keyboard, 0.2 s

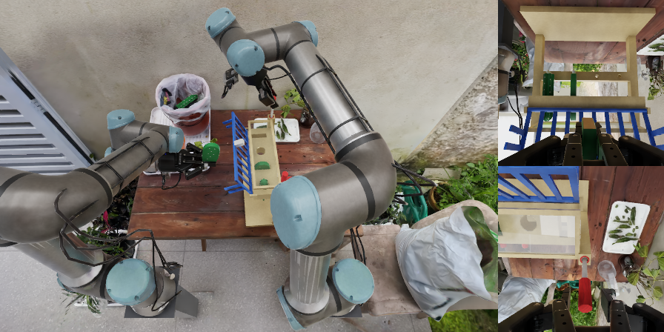R 81 669 662, 50 87 2, -7 2 100, 42. L -121 784 497, 99 14 7, -7 0 100, 15. Camera 1036, 0 85 52, 100 0 0

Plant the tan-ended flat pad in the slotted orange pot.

R> a7 r20 s1 j1 x1 L> d1 r27 w1 j3 x1
